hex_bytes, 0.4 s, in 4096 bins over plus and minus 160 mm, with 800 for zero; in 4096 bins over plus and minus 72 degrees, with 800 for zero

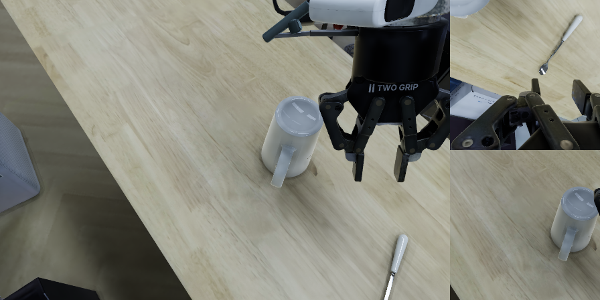R 175 358 157, 10 84 -54, 98 -18 -10, 41. Camera 535, 0 89 45, 100 0 0

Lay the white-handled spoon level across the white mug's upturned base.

78A932A0A8B49328C9A2F
